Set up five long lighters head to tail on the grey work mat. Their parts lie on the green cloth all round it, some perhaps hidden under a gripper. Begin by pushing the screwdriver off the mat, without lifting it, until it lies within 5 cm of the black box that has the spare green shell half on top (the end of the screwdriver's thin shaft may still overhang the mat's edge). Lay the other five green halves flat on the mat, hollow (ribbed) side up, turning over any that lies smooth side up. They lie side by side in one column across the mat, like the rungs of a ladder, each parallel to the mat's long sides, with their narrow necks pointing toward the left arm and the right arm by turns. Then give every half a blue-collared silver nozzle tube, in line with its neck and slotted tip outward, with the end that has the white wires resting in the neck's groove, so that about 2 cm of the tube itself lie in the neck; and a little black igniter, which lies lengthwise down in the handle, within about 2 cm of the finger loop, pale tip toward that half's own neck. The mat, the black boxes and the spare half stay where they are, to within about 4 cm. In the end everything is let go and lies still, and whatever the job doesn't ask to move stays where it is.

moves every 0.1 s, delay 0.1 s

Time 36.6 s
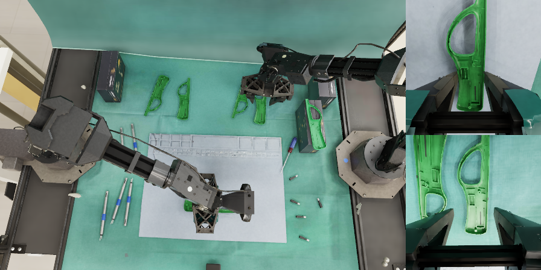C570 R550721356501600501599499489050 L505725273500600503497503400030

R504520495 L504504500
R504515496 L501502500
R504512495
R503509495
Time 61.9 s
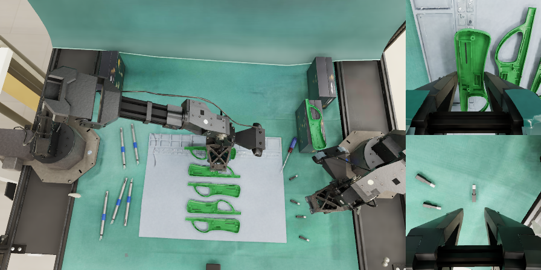C570 R588717277502600501596498527025 L514722313501600503497503400030

R500513499500501500500 L504505500500501500490
R500517499 L506508501
R500518499 L507512501
R500517499 L506516501
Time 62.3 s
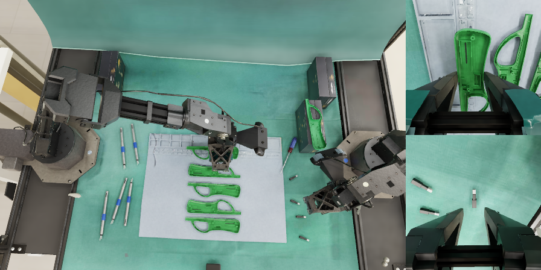C570 R588722277502600501596498526025 L516721313503600503497503400030

R500513499 L503515500
R500510499 L502513501
R501506499 L500511500
R501504500 L498510501
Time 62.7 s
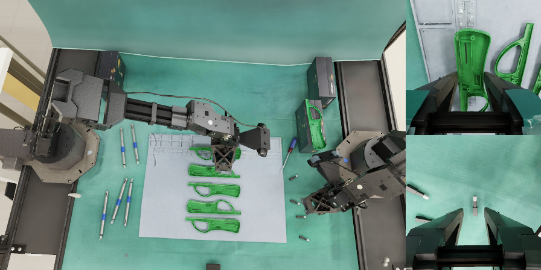C570 R588726277502600501596498526025 L518723313503600503497503400030

L499509500
L498510501
L498509500
L498508501
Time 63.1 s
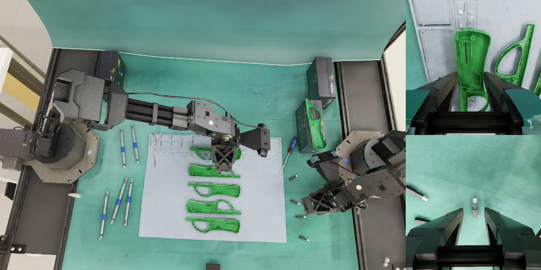C570 R588727277502600501596498526025 L518724313502600503497503400030

L499504501
L499502501
hold
hold
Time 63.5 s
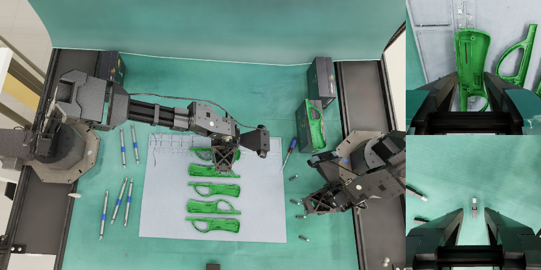C570 R588727277502600501596498526025 L517725313501600503496503400030

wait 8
R500500499500501500475 L500502500
R500500500500501499475 L500504500
R500500499500500500489 L501504500
L500504499
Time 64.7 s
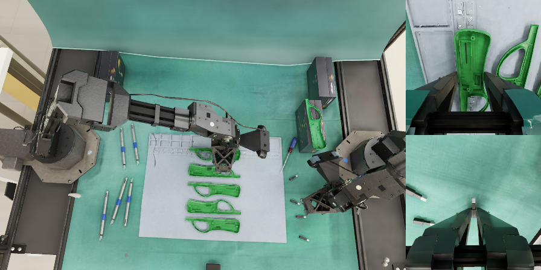C570 R588727277502600501597498526005 L517726313501600503496503400030

L500501499500500500514
L500501499500500500510
R496494497499500501496 L499501500500500500506
R493489495498500502496
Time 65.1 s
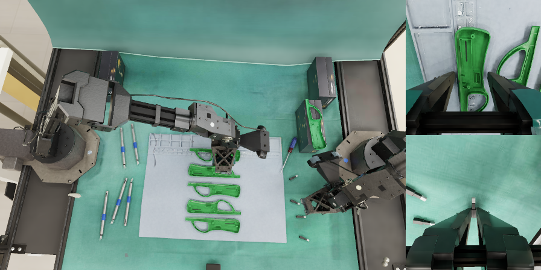C570 R588727277502600501597498526005 L517727313501600503496503400040

R492476495498500502496 L500495499
R491465495498499503496 L501489500500500499500
R474465493499489502496 L499476499500501498500
R457468490499479501496 L498462497500502497500
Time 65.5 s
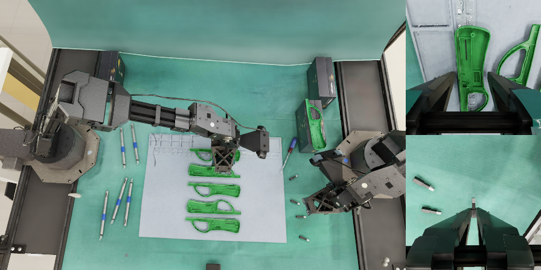C570 R587720276502600501596498528005 L517726313500600503496503400040

R441479488499472501496 L477459485500513496500
R432488488500468500496 L457464472500524495500
R427494486499467501496 L442475459499532495489
R426495486499466501496 L434485455498534495489
